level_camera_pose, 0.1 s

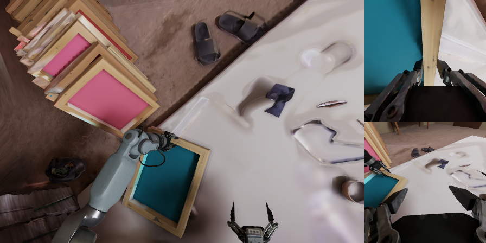R -2 728 -142, -5 57 82, 100 0 6, 101. L -331 917 87, 21 98 8, 36 -15 92, 32. Camera 951, -31 93 19, 95 31 0
R499682214495557582600500506101 L417729272521598508536485592032

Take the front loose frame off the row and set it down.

L417730270521598506536487592000
